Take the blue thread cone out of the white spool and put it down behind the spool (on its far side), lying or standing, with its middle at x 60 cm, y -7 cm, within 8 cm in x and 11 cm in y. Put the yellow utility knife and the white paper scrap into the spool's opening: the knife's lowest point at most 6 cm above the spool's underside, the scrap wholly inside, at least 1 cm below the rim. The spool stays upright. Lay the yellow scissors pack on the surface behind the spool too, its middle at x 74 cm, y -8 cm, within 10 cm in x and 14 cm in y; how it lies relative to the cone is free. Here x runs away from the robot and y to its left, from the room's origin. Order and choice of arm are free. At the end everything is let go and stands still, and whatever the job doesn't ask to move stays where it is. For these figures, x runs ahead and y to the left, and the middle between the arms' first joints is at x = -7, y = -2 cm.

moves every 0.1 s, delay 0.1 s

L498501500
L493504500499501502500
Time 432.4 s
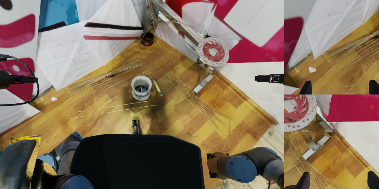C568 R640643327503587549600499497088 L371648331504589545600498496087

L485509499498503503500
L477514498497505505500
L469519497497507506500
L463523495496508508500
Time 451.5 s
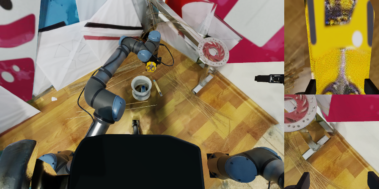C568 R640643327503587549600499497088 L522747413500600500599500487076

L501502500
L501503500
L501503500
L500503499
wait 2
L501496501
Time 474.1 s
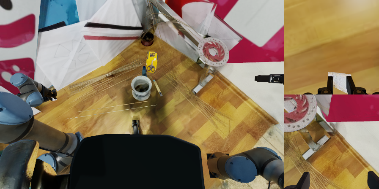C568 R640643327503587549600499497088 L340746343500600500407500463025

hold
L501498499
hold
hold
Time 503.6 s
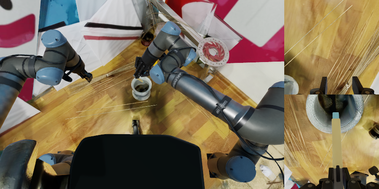C568 R493679350449582472548500412017 L424680348500600500415500552042

R505606506
R508600501
R506554499
R502516499
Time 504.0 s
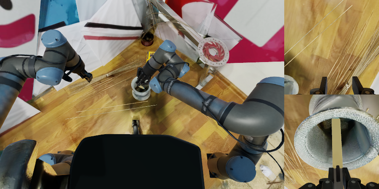C568 R495709351449582472548500412017 L424680348500600500415500552042

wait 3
R500502500
R500502500
R500503500
R500503500
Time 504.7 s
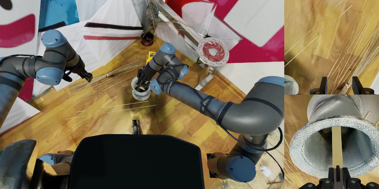C568 R495711351449582472548500412017 L424681348500600500415500552042

R500504500
R500503500
R500502500
hold
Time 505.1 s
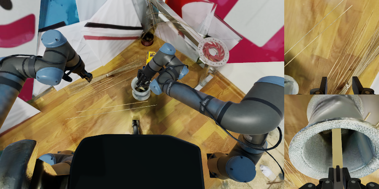C568 R495712351449582472548500412017 L424681348500600500415500552042

hold
hold
R500501500500500500524
R500500500500500499524
R500500500500500499524
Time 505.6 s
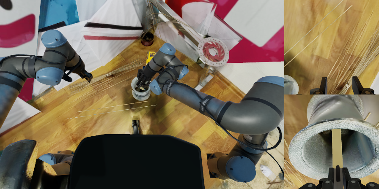C568 R495712351449582472548500412021 L424681348500600500415500552042

R500500500500500499515
R500499500
hold
R501493500
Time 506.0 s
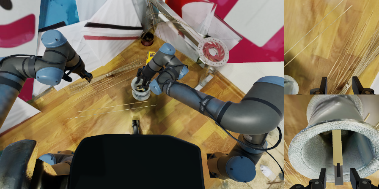C568 R495712351450582472548500412040 L424681348500600500415500552042

R502487501
R502482501
R502481502
R503481502
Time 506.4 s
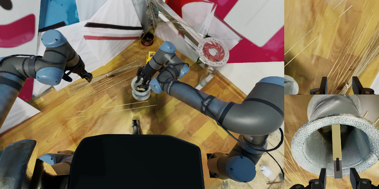C568 R495709351450582472548499413040 L424681348500600500415500552042

R503481502
R503482502
R502488501
R502493501
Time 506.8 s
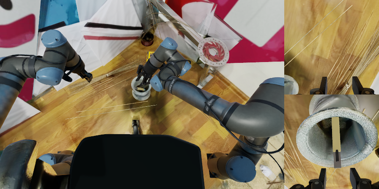C568 R496703352450582472548499413040 L424681348500600500415500552042

R501497501
R501498501
R501498501
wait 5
R501499499
R503497498503498500500
R507494496507494500500
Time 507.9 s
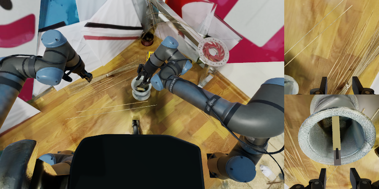C568 R497701352450582472549500413040 L424681348500600500415500552042

R512491494511490500500
R516488491513487500500
R521486489515485499500
R524484488518482498500
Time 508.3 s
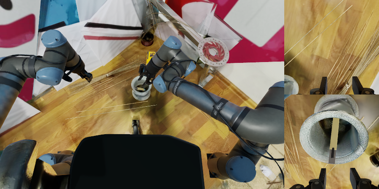C568 R501698350453585477559511420040 L424681348500600500415500552042

R528482487520479498500
R531481487521477497500
R535480486522476496500
R537479486522475495500
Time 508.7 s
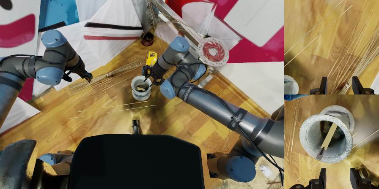C568 R512691345460591488578526443040 L424681348500600500415500552042

R540480486522473494500
R541481487522472493500
R542482487522472492500
R542482488521473492500
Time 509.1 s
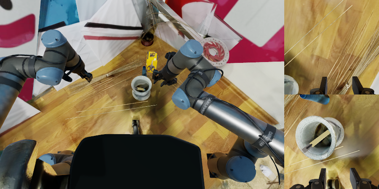C568 R526683340469595503593531480040 L424681348500600500415500552042

R542484489519474491500
R541486490518475491500
R539488490516477490500
R536489492515479490500
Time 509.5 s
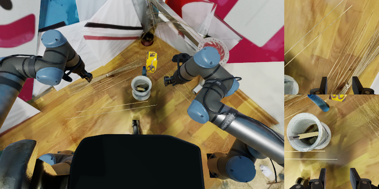C568 R541677336477596517596520518040 L424681348500600500415500552042

R532491493512481491500
R527493495511483492500
R522494495508486493500
R516496497506490494500
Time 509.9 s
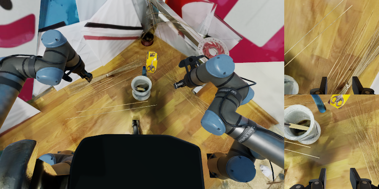C568 R552674334482595527591506542040 L424681348500600500415500552042

R510498498503494497500
R504501499502498499500
hold
hold
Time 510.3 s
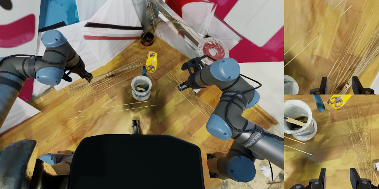C568 R556673333483594529588500548040 L424681348500600500415500552042

hold
hold
hold
hold
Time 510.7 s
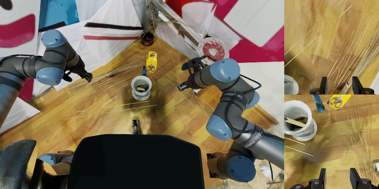C568 R556673333483594530588500548040 L424681348500600500415500552042

hold
hold
hold
hold
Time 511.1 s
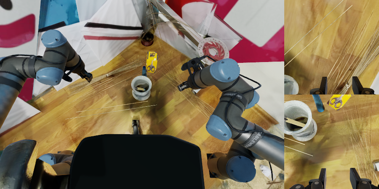C568 R556673333483594530588500548040 L424681348500600500415500552042

hold
hold
hold
hold
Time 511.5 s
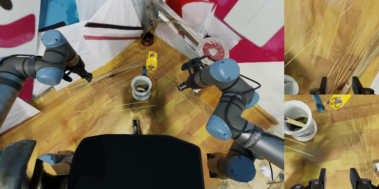C568 R556673333483594530588500548040 L424681348500600500415500552042

done
